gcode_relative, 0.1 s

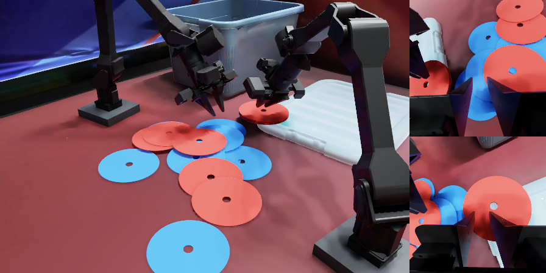R 278 19 78, 2 52 -85, 93 -33 -17, 26. L 146 82 81, 3 -60 -80, -94 25 -22, 26. Camera -516 -527 499, 62 62 -49, 71 -71 0

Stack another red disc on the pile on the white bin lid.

T1 G91 G1 X-26.7 Y4.0 Z-2.6 A0.0 B0.0 C0.0 S25.7
T2 G91 G1 X-26.3 Y3.7 Z-3.0 A0.2 B0.8 C0.0 S25.5
